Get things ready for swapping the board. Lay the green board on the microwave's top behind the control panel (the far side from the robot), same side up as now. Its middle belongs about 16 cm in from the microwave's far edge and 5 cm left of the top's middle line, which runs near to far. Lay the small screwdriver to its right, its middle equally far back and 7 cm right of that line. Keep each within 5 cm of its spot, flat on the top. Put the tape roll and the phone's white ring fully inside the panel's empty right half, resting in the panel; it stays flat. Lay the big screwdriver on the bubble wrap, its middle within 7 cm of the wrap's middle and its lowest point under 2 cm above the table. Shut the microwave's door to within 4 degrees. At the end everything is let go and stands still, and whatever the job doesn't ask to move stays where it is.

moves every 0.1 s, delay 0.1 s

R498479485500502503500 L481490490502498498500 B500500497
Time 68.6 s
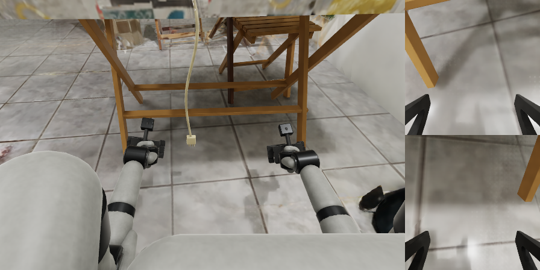C546 R583659384510567573598481503089e575604266 L447654387489565575598518499089e456603267

R497459469501505505500 L460481478503495497500
R500450462502506506500 L453483473503494497500
R501458458499506506500 L464492474502495496500
R499459458499506506500e482511470 L469491475502495494500
R498454461501506506500e477510476 L464486476503495495500
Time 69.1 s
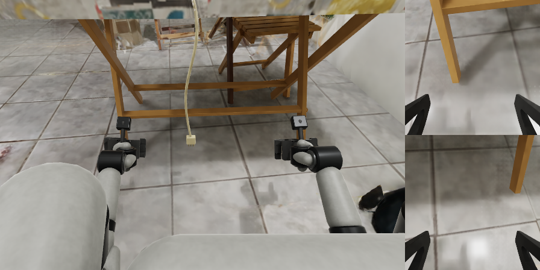C546 R581636370510567574599490495089e575607254 L430644378485560579599513509089e452604258

R496454461501506507500 L460484475503495496500
R496455462500506507500 L463486475502496495500
R498465478500503505500 L466484476503496495500
R504472489e516469491 L467478478504495495500
R503471496 L469473481504495495500
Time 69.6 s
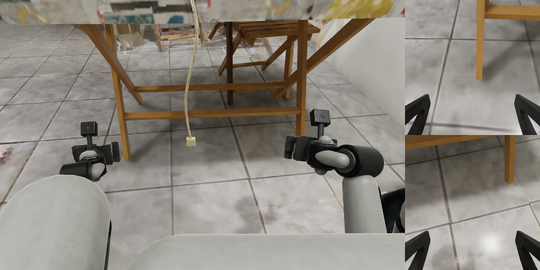C547 R581619351509567573599501487089e574609242 L415638365482556581598505518089e452605246

R502472498 L471471483504495495500
R502472499 L475469485503496497500
R502472499 L477468486
R502472499 L479466488501499500500
R502472499 L479464488501498500500
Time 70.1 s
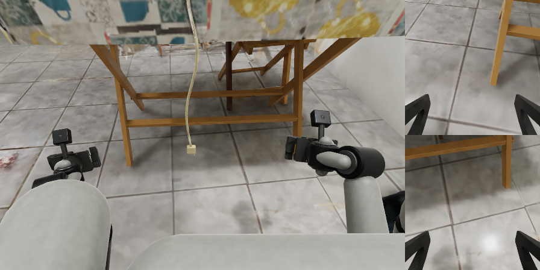C546 R583620352509567573599500488089e577609242 L400636357477552582596499527089e453606243

R502472499 L483462490
R502472499 L485460492500499500500
R501472499 L486458493500498501500
R500472499 L486457493
R500472500 L486457493501499500500
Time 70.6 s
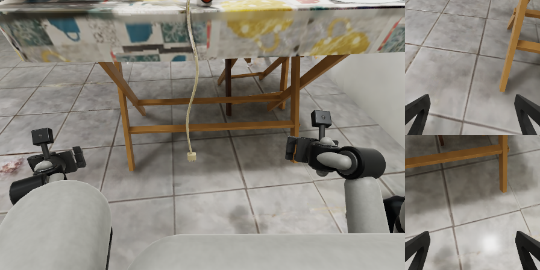C547 R578623351509567574599500488089e572612241 L386634351472551582595500532089e447608241

R500472500 L486456494502499500500
R500471500 L487457495502499500500
R500471500 L486457494501498500500
R500471500 L486456494
R500472500 L486456494501499500500
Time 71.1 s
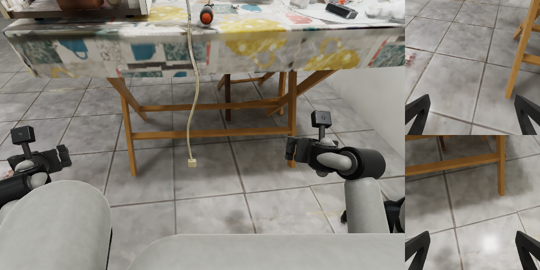C546 R578619354510567573599500487089e571608244 L378624352469550581594501535089e444603244

R500472500 L486454495502499501500
R500472500 L487455496501499501500
R500472500 L487455496501499500500
R500472500 L486453496502499500500
R500471500 L486454495502499500500
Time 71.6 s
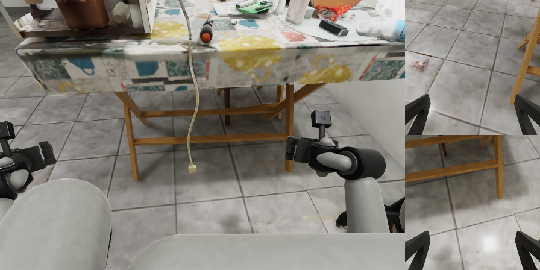C546 R582616353510567573599500487089e576605243 L376613348465548581592502539089e446599244

R500471500 L486456495501499500500
R500471500 L486455495501499500500
R500472500 L485456495501499500500
R500472500 L486455496501498500500
R500472500 L488453497
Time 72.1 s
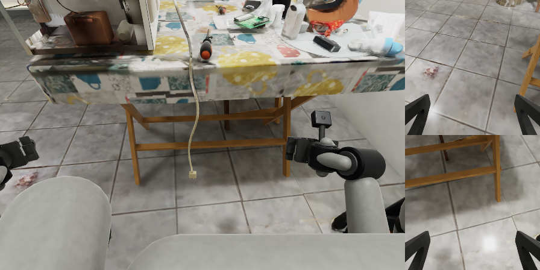C546 R580622353509567574599500488089e575610244 L366611344461546580590502543089e442603244

R500472500 L489450499502499500500
R500472500 L489448499502498501500
R500472500 L492447501502499502500
R500471500 L493444502502499503500
R500471500 L494441503502499504500
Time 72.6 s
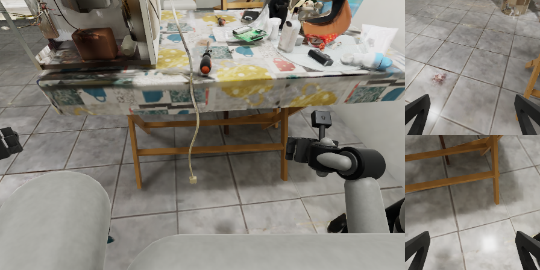C546 R575615352509567574599500488089e569603242 L356594340457544579588503547089e434594245

R500472500 L495438505502500505500
R500472500 L495436505501499505500
R500472501 L495435506501498505500
R500472501 L496433506502498505500
R500472500e494470499 L496434505502498506500
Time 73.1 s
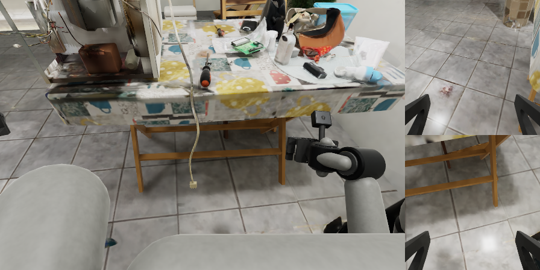C546 R580618354509567574599500487089e574607244 L360582347454539580588507547089e435593252

R500472500e494470499 L495435505501498506500
R499472500 L496435506501499505500
R498472500 L496433506501499505500
R498472500 L497434506501498505500
R498472501 L497434506502498506500
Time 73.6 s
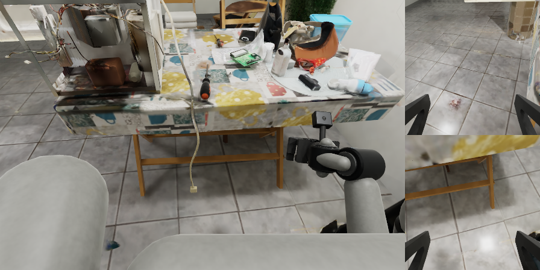C546 R579620353511567573599499486089e571608243 L356567350450533580586513549089e428590257

R498472501 L497434507502499506500
R498472500 L497436507501499505500
R498472500 L497436506501498505500
R498472501 L496436506501498505500
R498472500 L497438506501498505500
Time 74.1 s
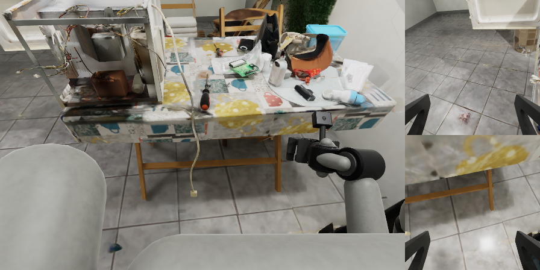C546 R584621356511567573599499487089e576610247 L360551355445526579583519552089e429584265

R498472500 L496437505501498505500
R498472501 L496437506501498504500
R498472501e494471499 L497441507501498504500
R498473500e494471499 L500445508501498505500
R497473500 L502452510501498505500
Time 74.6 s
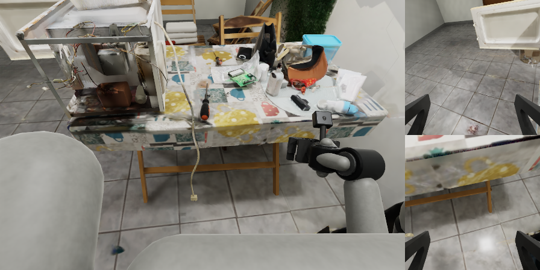C546 R580625349512567574599499486089e571613239 L355540352442520579581523554089e421581263

R496473500 L503456511501498505500
R496472501 L506462513496500506500
R497472501 L507467515491501506500
R497472500 L509473516489502506500
R497473500 L510477516489502506500
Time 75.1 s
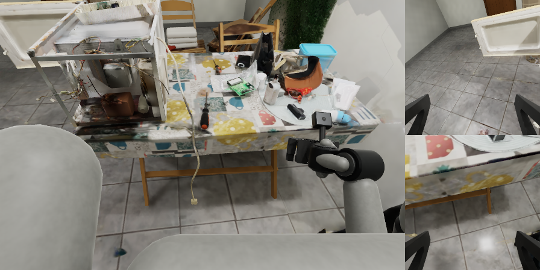C546 R580619353511567573599499486089e571608243 L359529364440520578578535551089e419569271

R497472501 L512486518489502506500
R497472501 L514490520489501506500
R497472500 L514492520489501506500
R497472500 L513490520489501507500
R497472500 L512488519489501507500
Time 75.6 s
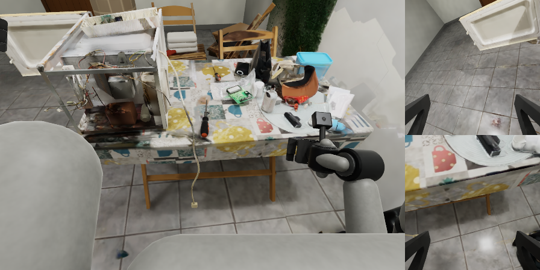C546 R579620353511567573599499486089e570608243 L367539375441529575576552539089e416565272

R497472501 L513488519489501506500
R497472501e493470499 L512488519490501507500
R497472501e504476503 L512487519490501507500
R494473504499490501500 L512488519490501506500
R494474507499480500500 L512486519490501506500
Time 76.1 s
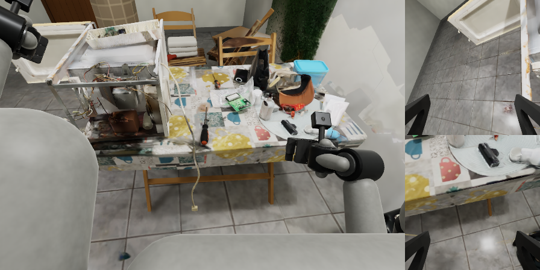C547 R578625357506567574600501491089e575613247 L377556387440538570571566525089e418563278

R497474509499476498500 L511489518490501507500
R494476508498475499500 L511491517490501506500
R495476508498475499500 L513492520490501505500
R497477508498476498500 L518492525490502505500
R498486505499486499500 L512491516495502502500
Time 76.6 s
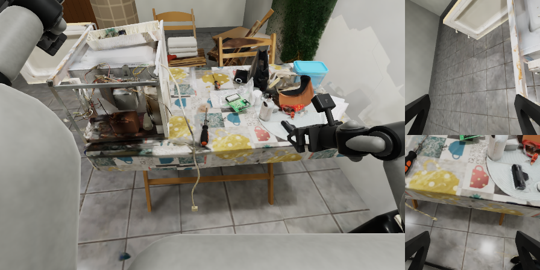C546 R576609358478569569595500530089e597596249 L384550398437544564563578508089e421544287

R501494502499496499500e514486503 L505491506
Re505494500 L497495499
L497499499
L496500499
L496500499
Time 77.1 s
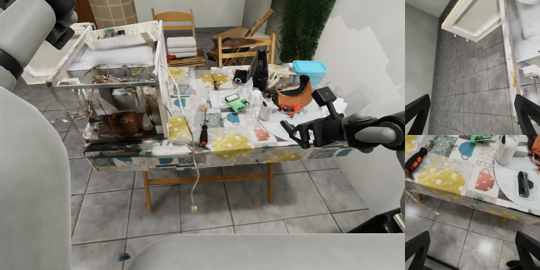C546 R575606359473570566593499538089e604589251 L388548401437545564562578505089e424540291

L498500499
L498500499
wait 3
B505501500
B509503500
B514504500
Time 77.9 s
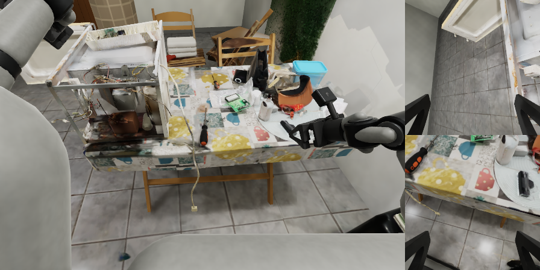C546 R576606359473570566593500538089e604589252 L387547401438545564562578506089e424540291

B517505501
B518505501
B518505501
B518505501
B518505501
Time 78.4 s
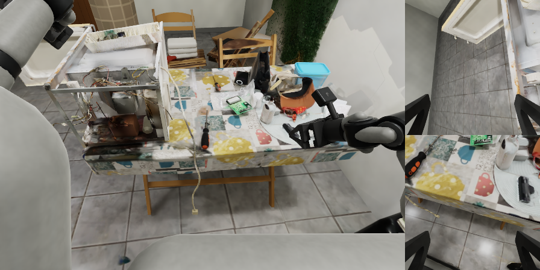C546 R575606360473570566593500538089e604589252 L387547401438545564562578506089e424540292

B518505501
B519505501
B519505501
B519506501
B518506501
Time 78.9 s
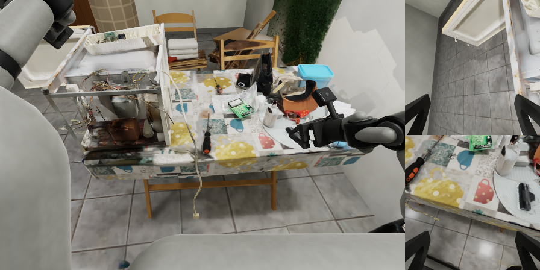C547 R574610359474570567593500536089e601593250 L386551403439545565562578505089e421544293

B518506501
B518505501
B518505501
B518505501
B518505501
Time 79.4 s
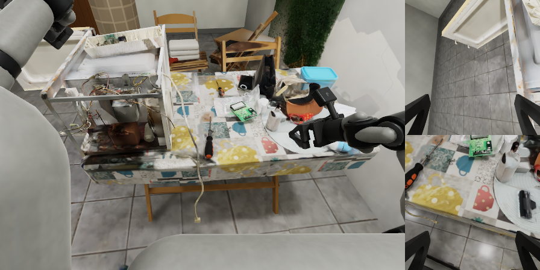C547 R576610358474570566593500537089e604593251 L388551401438545564562578505089e424544291

B518505501
B518505502
B518506502
B519506501
B519506501
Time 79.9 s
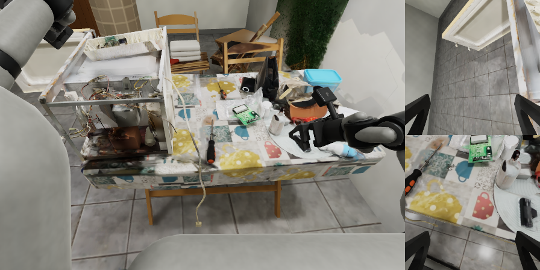C546 R575608356473570566593500537089e604591248 L387549398438545564562578505089e424542288

B519505501
B518505501
B518505501
B518505501
B518505501
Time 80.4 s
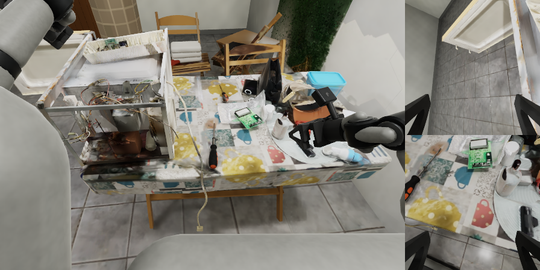C546 R581608357473570566592500538089e610590249 L392549397437545564562578506089e430541288

B518505501
B518506501
B518506501
B518506501
B519505501
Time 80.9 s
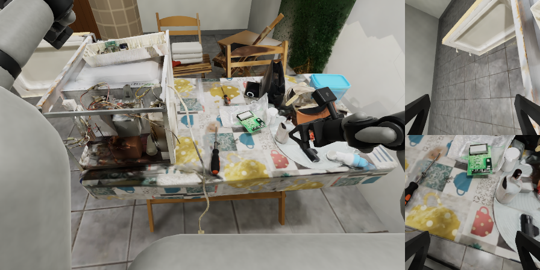C546 R575606359473570566592500538089e604589251 L386547400437545564562578506089e424539290

B519505501
B519505501
B518505501
B518505501
B518505501
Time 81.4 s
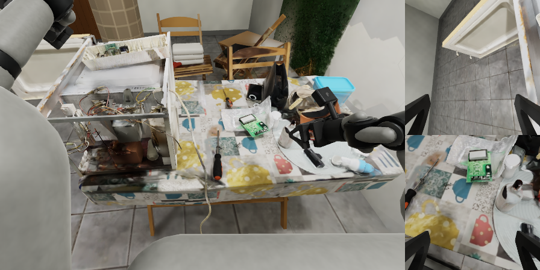C546 R575608359473570566593500537089e604591251 L387549401438545564562578505089e424542291

B518505501
B518506501
B518506501
B518506501
B518505501
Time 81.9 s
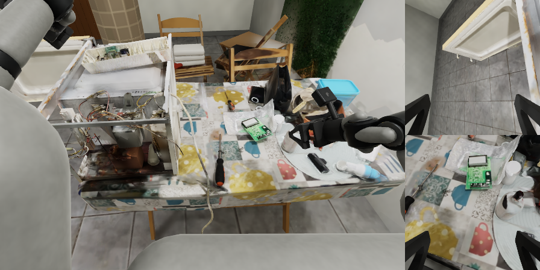C547 R578607357473570566593500538089e606590249 L389549399438545564562578505089e426541289

B519505502
B519505502
B519505501
B518505501
B518505501
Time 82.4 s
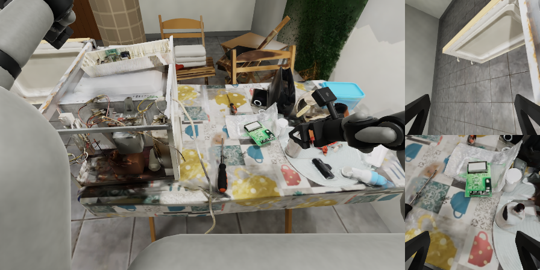C546 R574608358472570566592500539089e604590250 L385549397437545563562578506089e423541288

B518506501
B518506501
B518506501
B518505501
B518505501
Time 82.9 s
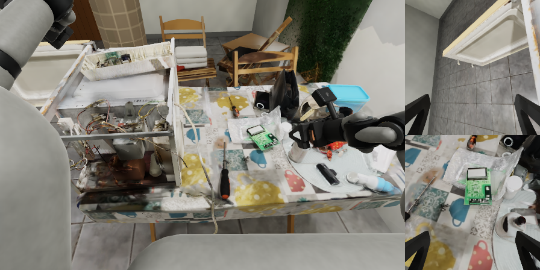C546 R579607357473570566593500538089e608590250 L391549399438545564562578505089e428541290

B518505501
B519505501
B519505501
B519505501
B518505501
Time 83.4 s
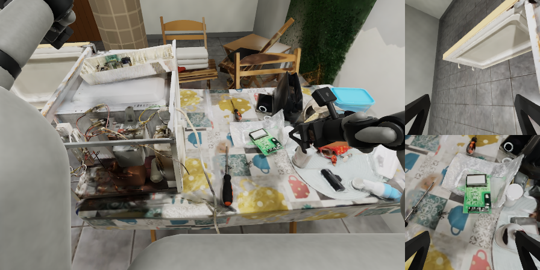C547 R575607359473570566593500537089e603590251 L387548401438545564562578505089e423541291

B518506501
B518506501
B518506501
B518505502
B518505502
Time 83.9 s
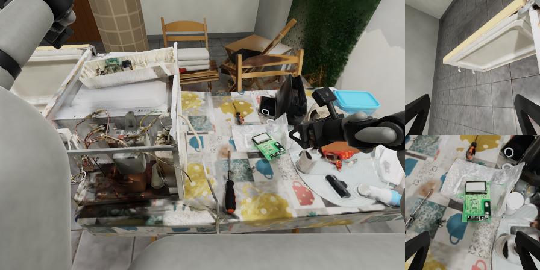C546 R578606358473570566593500538089e606589250 L389547400438545564562578505089e426540290

B518505501
B518505501
B519505501
B519505501
B519505501
